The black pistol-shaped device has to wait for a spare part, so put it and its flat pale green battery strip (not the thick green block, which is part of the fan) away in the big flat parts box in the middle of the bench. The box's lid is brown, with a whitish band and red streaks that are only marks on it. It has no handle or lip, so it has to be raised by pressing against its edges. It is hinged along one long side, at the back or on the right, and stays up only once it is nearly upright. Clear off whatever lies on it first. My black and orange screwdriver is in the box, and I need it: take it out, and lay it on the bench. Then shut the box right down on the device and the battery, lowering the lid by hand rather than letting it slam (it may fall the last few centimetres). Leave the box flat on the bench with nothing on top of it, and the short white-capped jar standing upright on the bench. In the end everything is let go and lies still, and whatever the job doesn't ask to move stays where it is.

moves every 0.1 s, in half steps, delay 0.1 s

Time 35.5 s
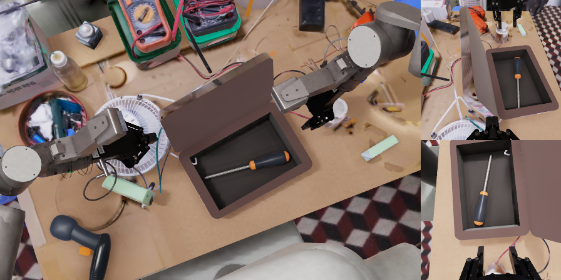C578 R541740308471593478462510592037e623646285 L471728298577557529535500406000e407684198

R427572415501516479500
R432558431499512483500
R441544444497508489500
R465524472499504496500
R487508487
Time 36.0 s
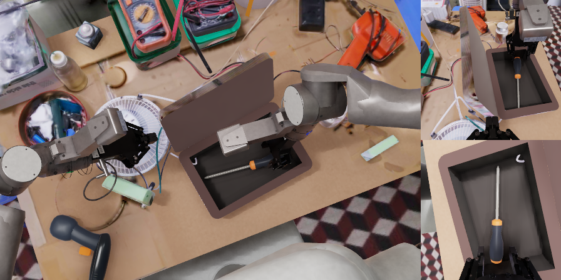C578 R527754292483597482475514596037e612659292 L471728298577557529535500406000e407684198

hold
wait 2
R497530501
R497558501
R501566496
R502560494
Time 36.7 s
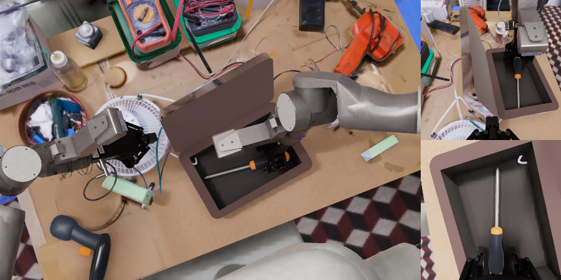C578 R526761292483597482475513596037e609663292 L471728298577557529535500406000e407684198

R501542496
R501530496
R499514497
R499506497
hold
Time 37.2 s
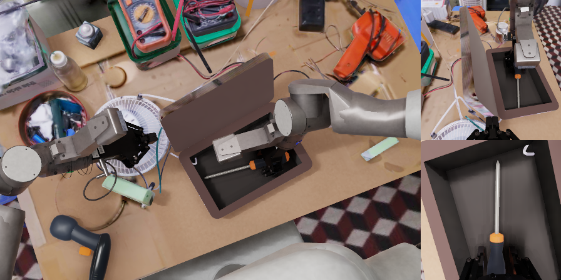C578 R526769292483597481475514596037e607667292 L471728298577557529535500406000e407684198

hold
hold
R500502500500500500470
R500502500500500500470
R500500500500500500480
R500500500500500500485
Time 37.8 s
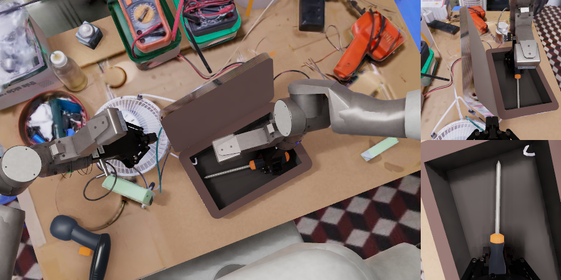C578 R526769292483597481475514596024e607667292 L471728298577557529535500406000e407684198

R500500500500500500485
R500500500500500500485
R500464500
R500428500
R509414503
R523422501
R568446491502488501490
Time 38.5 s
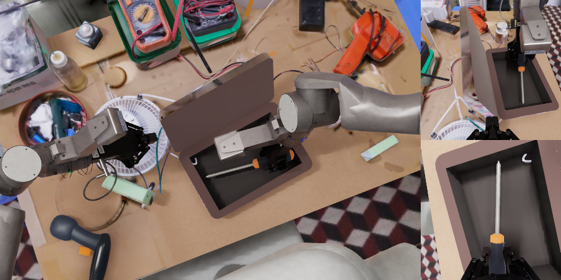C578 R528757291483597481475515596024e612660291 L471728298577557529535500406000e407684198

R602464484502476501490
R632490479501472498490
R637506476499472497490
R613532479499482496490
R582548483499490496490
